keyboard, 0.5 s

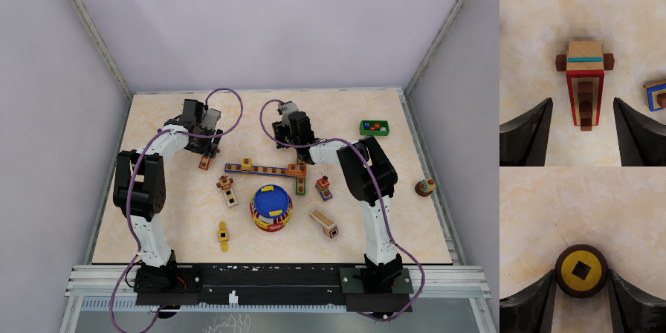R 89 935 675, -33 50 80, 93 0 38, 51. L -189 907 587, 18 88 43, 92 0 -39, 62. Camera 959, -3 87 50, 100 4 0

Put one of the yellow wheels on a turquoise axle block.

R> x13 L> f10 s5 k1 e1 x23
